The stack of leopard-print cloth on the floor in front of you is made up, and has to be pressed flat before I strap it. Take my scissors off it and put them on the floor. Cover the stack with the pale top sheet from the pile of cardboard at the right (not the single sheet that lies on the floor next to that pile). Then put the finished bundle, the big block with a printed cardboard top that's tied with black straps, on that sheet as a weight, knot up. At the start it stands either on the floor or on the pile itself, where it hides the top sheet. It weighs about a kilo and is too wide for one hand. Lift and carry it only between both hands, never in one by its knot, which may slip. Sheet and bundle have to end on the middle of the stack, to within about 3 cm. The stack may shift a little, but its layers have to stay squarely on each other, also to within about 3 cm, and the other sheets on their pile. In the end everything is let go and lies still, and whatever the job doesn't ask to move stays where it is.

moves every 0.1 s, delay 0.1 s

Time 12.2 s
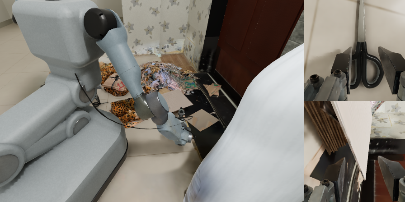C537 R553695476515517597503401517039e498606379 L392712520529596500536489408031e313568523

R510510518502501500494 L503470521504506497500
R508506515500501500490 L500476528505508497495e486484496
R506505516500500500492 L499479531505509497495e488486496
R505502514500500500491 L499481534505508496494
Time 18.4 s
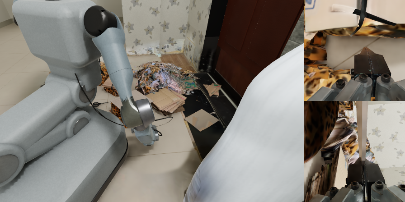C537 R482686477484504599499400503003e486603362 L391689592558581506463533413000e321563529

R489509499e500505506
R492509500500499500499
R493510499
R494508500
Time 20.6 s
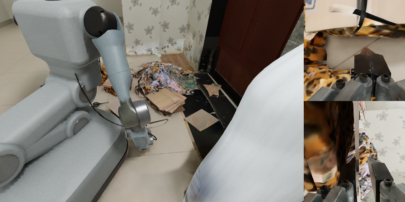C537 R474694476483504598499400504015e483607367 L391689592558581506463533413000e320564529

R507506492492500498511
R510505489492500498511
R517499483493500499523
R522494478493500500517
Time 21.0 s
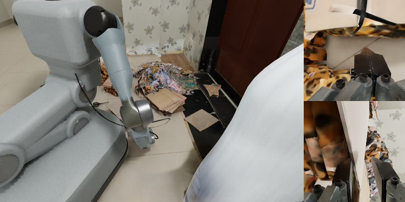C537 R477696473483515597497401515027e486603362 L391689592558581506463533413000e320564529

R516483489493500501518
R506473503493500502510
R495464516495500503508
R492464519495500503500
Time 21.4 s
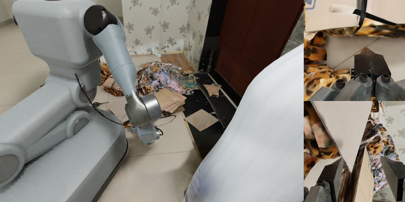C537 R482690471483525595499403526047e493593355 L391689592558581506463533413000e320564529

R490468523494500504505
R491471526494500505500
R490476530493499505506
R488480532492499505500
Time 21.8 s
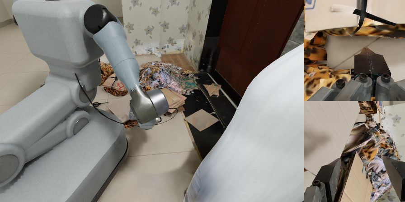C537 R479680480482534592504407536053e497586352 L391689592558581506463533413000e320564529

R489483535492500505507
R489484537492500506505
R490487537492500506507
R489488538492500505505
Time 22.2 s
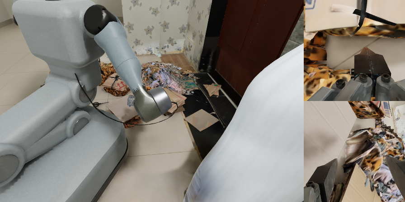C537 R475676492478546586512413549061e500588356 L391689592558581506463533413000e320564529

R489492538492500505507
R488492538492500506505
R490494538492500506507
R489494538492500506505
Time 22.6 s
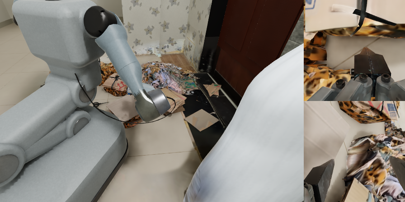C537 R470675506474555579518422560068e500596365 L391689592558581506463533413000e320564529

R490496538491500506507
R490497537491500505505
R491497538491500505507
R490498537491500506505
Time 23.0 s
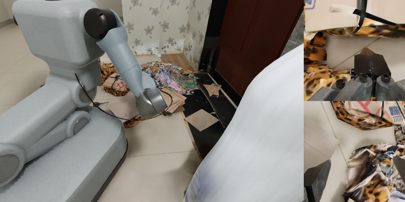C537 R465674520469564571524434571076e499606379 L391689592558581506463533413000e320564529

R491499538491501506507
R491501537491501505505
R490502537491500505507
R491504536491500506505
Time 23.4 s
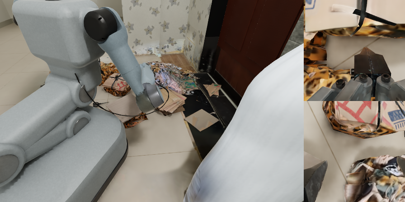C537 R460675534464570561529446579084e497613398 L391689592558581506463533413000e320564529

R492506535490501506507
R492509534490501505505
R492513533491500505507
R494516528492500505505
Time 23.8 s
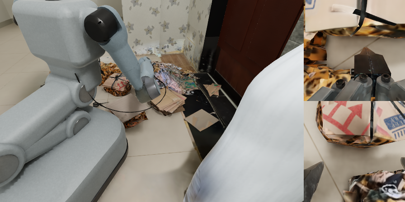C537 R455677547458575552533460585092e494616418 L391689592558581506463533413000e320564529

R498513518494500503500
R498512512496501502500
R497512511496501502500
R496512510496500502500e502494520
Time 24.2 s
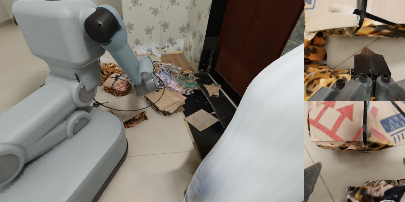C537 R454682555455577546535468588095e491615430 L391689592558581506463533413000e320564529

R498510509497500502500e505493517
R501509507
R500506503
R498504503498500501500
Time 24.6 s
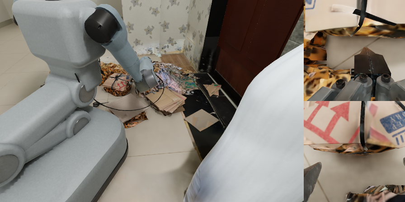C537 R453686558454577543536471589095e491614437 L391689592558581506463533413000e320564529

R498504504
R498504506e505494511
R499505505498500501500e506493511
R502506503
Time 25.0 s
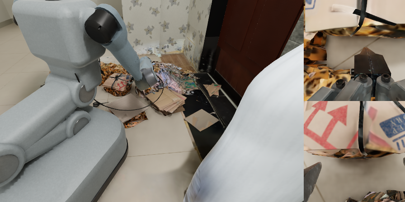C537 R451687560453577542536473589095e491613440 L391689592558581506463533413000e320564529

R502503501
hold
hold
hold
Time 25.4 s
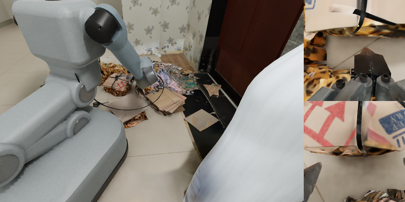C537 R452688561453578541536475590095e491612442 L391689592558581506463533413000e320564529

R499506500 L502505500
R497512501 L504510500500499501500
R495524502 L509519499501499501500
R494529504 L511523499501500502500
R497522501 L506518497
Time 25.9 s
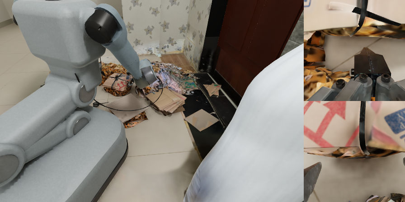C537 R450694562452578541536474590095e490612444 L393694592557582507463534413000e323566529

R497517501e501496509 L505513499
R496515504e501495510 L505513500501499501500
R496516502 L508513498
R494511502 L508509497
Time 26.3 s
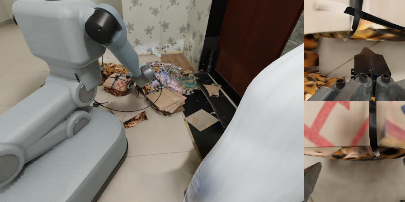C537 R448701563453578541536474590095e488611447 L396700591555583508463533413000e327570530

R493506503 L506506498
R493503504 L506505498
R494502503e503496505 L505504498
R492501503e504496505 L505503498
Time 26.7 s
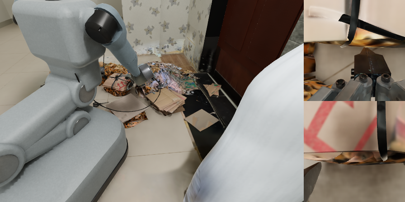C537 R446704564453578541537475590096e486610450 L398702590555583508463533413000e329572530

R491501502 L506503498
R490501502 L507503497
R489500502 L506503497
R490498502 L506502497
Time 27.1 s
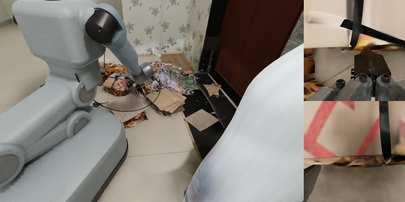C537 R445705564454579541537475589096e486609451 L399703590555583509463533413000e330572530

R490497501 L505501496e498504498
R491497501 L505500496e498503498
R491497501 L505500496
R491497501 L505500497
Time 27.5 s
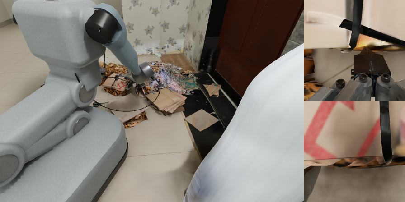C537 R445705565454579541537475589096e486609451 L399704590554583509463534413000e329573529

R492498501 L505499497
R493498501 L505499498
R493498500 L504499498
R493498500 L504499498
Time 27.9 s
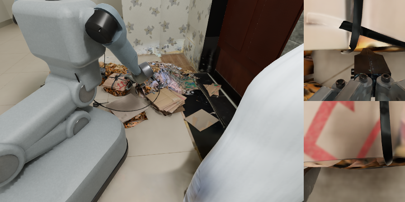C537 R445705565454579541537475589097e486609452 L399704590554583509463533413000e329573529

R493498500 L504499498
R493498500 L504499498
R493498500 L504499498
R493498500 L504500498
R493498500 L504499498
R493498500 L504499498
R493498500 L503499498
R493498500 L503499498
R493498500 L504499498
R491498501 L505499497
R489498502 L507499496
R490492502 L507494496
R490486502 L506488496
R490478502 L507480498
R493472505503499502500e516496495 L511473502
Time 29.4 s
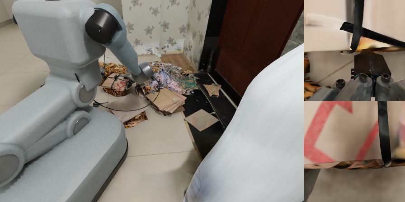C537 R444704564455580540536476590097e487609451 L398703588553584508462532413000e327572529

R493471507503499502500e516494497 L511473503
R493474507 L511476501
R492480508502499502500 L510484502
R492486508503500502500 L510490502
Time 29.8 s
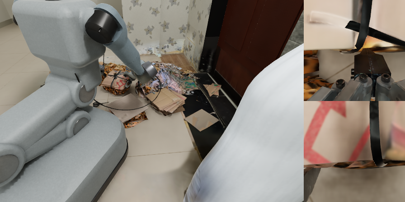C537 R444698563454580540536476590096e491608449 L398696589553584508463532413000e323567529

R493489506502500502500 L511493501
R493490506 L511493501
R493490506502499502500 L511493501
R493490506502499502500 L510493501
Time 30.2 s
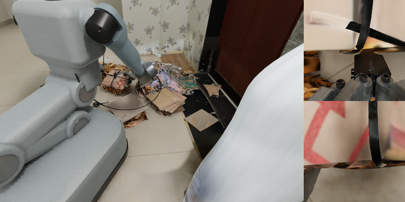C537 R444697564454579540536476590096e492608449 L398695589553584508463532413000e323566529

R493490506502499502500 L510493501
R493490506502499502500 L511493501
R493490506502499502500 L511493501
R494490506 L510493501
R494490506 L511493501
R494490507 L511493501
R493490507 L510493501
R493486506 L511489500
R493482505 L512485499
R493472503502500502500 L513474498
R493464501502500502500 L514466496
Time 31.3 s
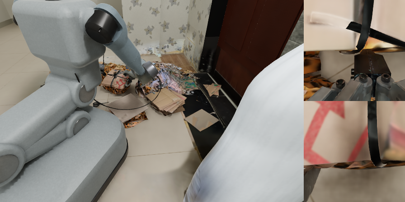C537 R444695563455580540536476590096e493608448 L398693588553584508463532413000e321565529

R493457500503500503500 L514459495
R494454498503500503500 L515456494
R496454495503500502500e521493488 L516455491501502498500
R496454494503500502500e521492487 L517456489501503498500
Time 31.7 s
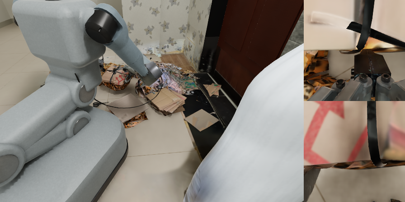C537 R445683560454579540538476590096e499607443 L399681586552585508463532413000e314557527

R499458488503500502500 L519459483501503498500
R499460483503501503500 L521462480501503498500e483491490
R501470475502501503500 L524470472500504498500e486495491
R502476472502501503500 L525476469500504498500
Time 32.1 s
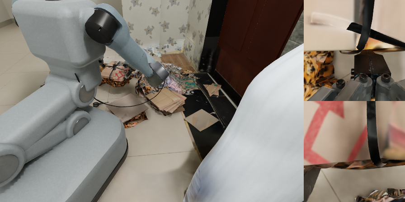C537 R447671553455579542540476588096e506605435 L402668580551585508460532414000e308552524

R502483469502502503500 L524483465500504498500
R502486469502502503500 L525486466500504498500
R501489468502502504500 L524490464499505499500
R501490468502502504500 L524491464499505499500
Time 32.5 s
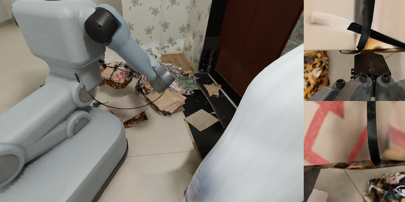C537 R452668540455578543544477587096e512604420 L408665568551586506457531415000e305551522

R501491468502502503500 L524491463500505499500
R502490468502502503500 L524492463500505499500
R502490468502502503500 L524492462499505499500
R502491468502502503500e502492462 L524493461499505499500e502507500
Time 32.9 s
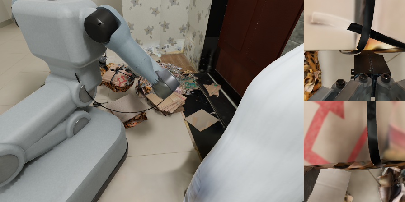C537 R456668525456577545548478585096e515601405 L414664556549587503453530417000e305551522

R502491468502502503500e501490462 L524493461500505498500e502509500
R502491468502502503500 L524493460499505498500
R502490469502502503500 L524492460499505499500
R502490470502501503500 L524492460499505499500
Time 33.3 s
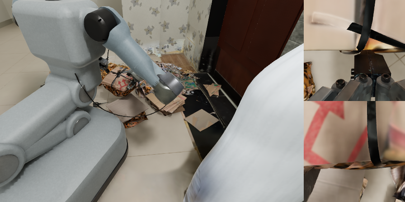C537 R460669511457577547552479583096e517596390 L419664543548588501449529419000e306553523

R502490469502501504500 L523494459499505499500
R502491469502502504500 L523494459499505499500
R502491469502502503500 L522494459499506499500
R502490469503501503500 L521494458499506499500
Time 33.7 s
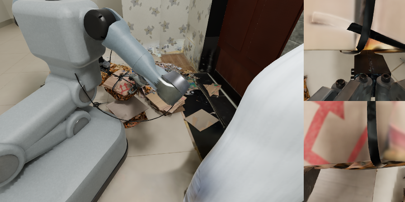C537 R465669497457576548556481580096e520586377 L426663531546589500445528421000e310555525

R502490469503501503500 L521494458499505499500
R502491469502502503500 L521494458498505499500e513513505
R502494470502502503500 L521497459498505499500e515515505
R502496471502502503500 L521499460498505499500
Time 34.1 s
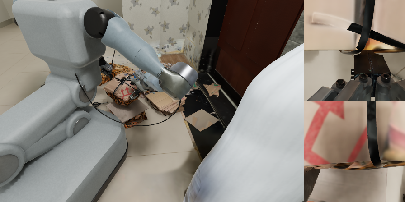C537 R469670483458575550560481578096e523572368 L431663518544590497441527424000e315559527

R501504476502502503500 L519507465499505499500
R498510483502501503500 L515514471499505499500
R496506492502500503500 L511511478498504499500
R494505500503500502500 L509510486499502498500
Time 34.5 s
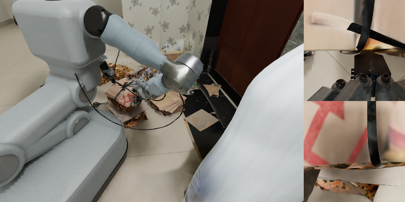C537 R473675472458575551562483576096e524564365 L436668509543590495437526426000e321564529

R494505506504500502500 L508511491
R492504505503499502500 L507511490
R494501507503499502500 L507508491498502498500
R494499509503499502500e493511497 L507506493499502498500
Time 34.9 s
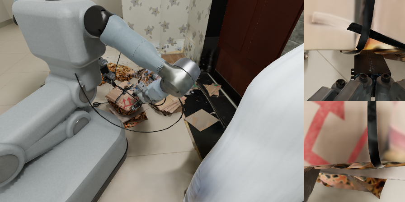C537 R473681470458575551563483576096e522567364 L436674507543590495437525426000e323568529

R494498508503499502500e493510497 L506505493
R494497508503499501500 L506503492499502498500
R494497508503499501500 L506503492499502498500e505499503
R494497507503500502500 L505503493499502498500e505499503
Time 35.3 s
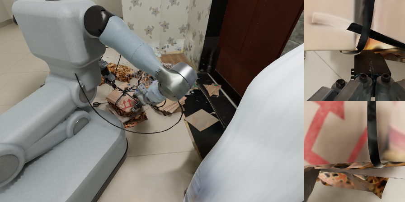C537 R473684470458575551563483576096e520571363 L436677507542590495437525427000e324569529

R494497508504500502500 L505502494499502498500
R495495509504499501500 L506500495
R495493509503499501500 L506498494
R495491509503499501500 L506497494
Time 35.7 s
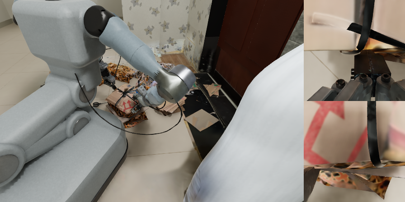C537 R472686469458575551563483576096e519572363 L436679506542590495437525427000e325569530

R495491509503499501500 L506497494
R495491509503500501500 L506497494
R495491509503500502500 L506497494
R495491509503499502500 L506497494
R495491509503499501500 L506497494
R495491509 L506496494
R495491509 L506496494
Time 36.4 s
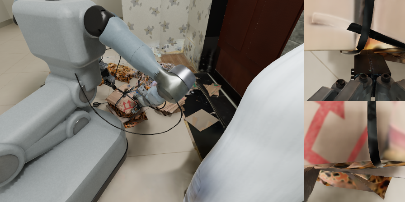C537 R473686469458575551563483576096e519572363 L436679506542590495437525427000e325569530

R495490509503500501500 L506497494
R495490509503500501500 L506497494
R495490509503500502500 L506496494
R495490509503499502500 L506496494
R495490509503499501500 L506497494
R495491509 L506497494
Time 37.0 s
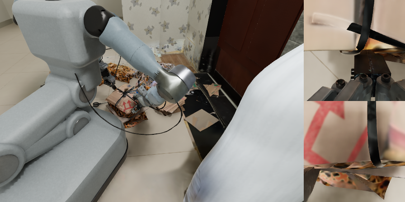C537 R473686469458575552563483576096e519572363 L436679506542590495437525427000e326569530

R495491509 L506496494
R495494508 L505500495
R495497508 L505503495
R496499506 L503504497
R497500504 L500503498
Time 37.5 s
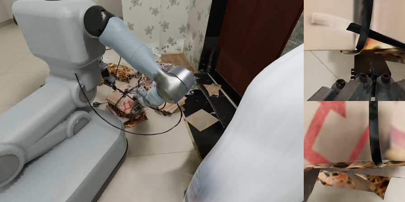C537 R473687470458574552563482576097e519573363 L436680507543590495437526427000e325569530

R499499500 L497500500
R501498497 L494498503
R506498492 L489495508
R511498488 L486493514
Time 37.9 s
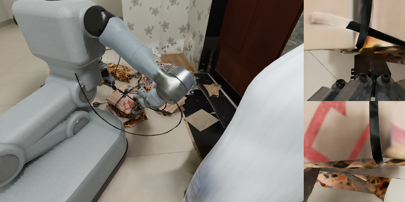C537 R473687469457572554563482576097e519573362 L436679506544589492436526428000e324568529

R516497486 L485489518
R518495485 L485486520
R517483487 L487477517
R514473489 L489469517
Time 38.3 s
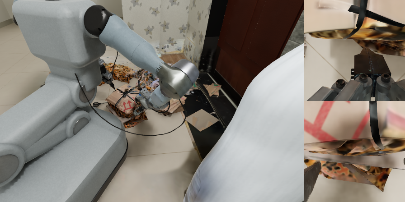C537 R476684465456572554563482575096e522565363 L431674509544589491435525428000e318563528

R512467491 L491465517
R511467490 L491465517
R508474491 L491473515
R505482492 L493480514
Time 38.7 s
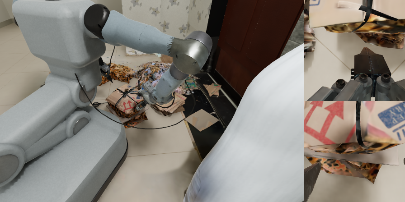C537 R481671462457572555564481575096e531547368 L428660512544589491435525428000e313556527

R502492494 L495491511
R502499496 L496497510
R502501498 L496501509
R504501499 L496502509
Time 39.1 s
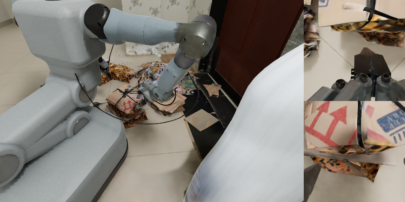C537 R481668460456572554563482576096e535538375 L428656513545589491435526428000e310553526

R504501499 L496502509
R504501499 L496502509
R503501500 L497501507
R502501500 L498501505
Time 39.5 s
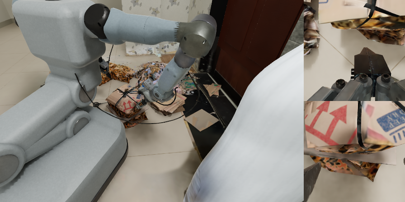C537 R481668460456572554563482576096e535538375 L427656514544589492436526428000e310553526

L499500503
hold
hold
hold
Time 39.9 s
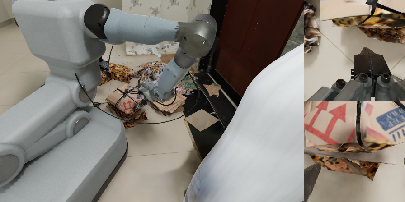C537 R482668460457573554563481576096e535538375 L427656515544589493436526428000e310553526

hold
L500500500500500500540
L500500500500500500540
L500500500500500500540
L500500500500500500540
L500500500500500500540
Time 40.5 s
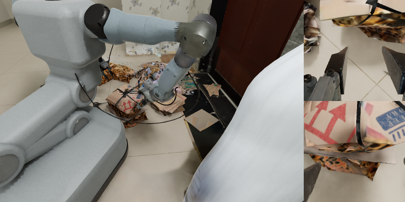C537 R482668460457573553563481576096e535538375 L427657515544589493436526428045e310553526

L500500500500500500540
L500500500500500500534
L500500500500500500521
L500500500500500500510
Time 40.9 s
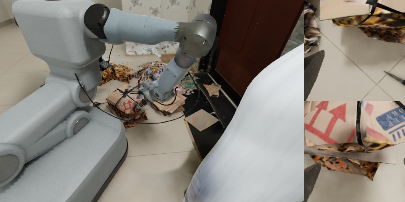C537 R482668460457573553563481576096e535538375 L427657515544589493436526428095e310553526

hold
hold
hold
hold
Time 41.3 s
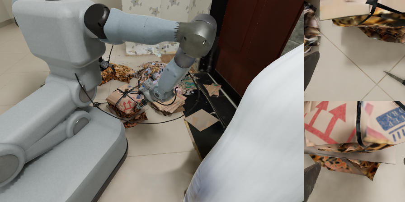C537 R482668460457573553563481576096e535538375 L427657515544589493436526428101e310553526

hold
hold
hold
hold
